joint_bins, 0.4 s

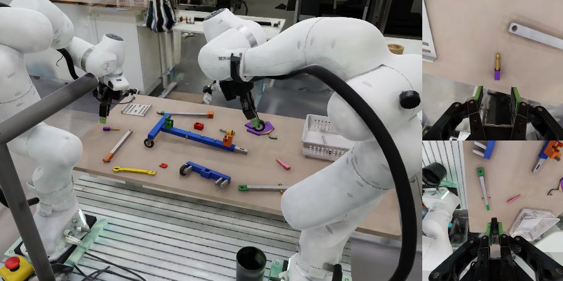R joints 38 -29 15 -133 -11 92 -49, 254 -169 244, 10 -35 -93, 97 23 2, 12. L joints -9 -14 10 -146 21 128 62, 412 467 63, -7 24 -97, -95 -30 0, 53. Camera -731 -326 829, 80 24 -55, 29 -96 0

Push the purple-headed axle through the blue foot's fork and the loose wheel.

144 121 142 103 109 152 109 1 128 128 128 128 129 128 128 165
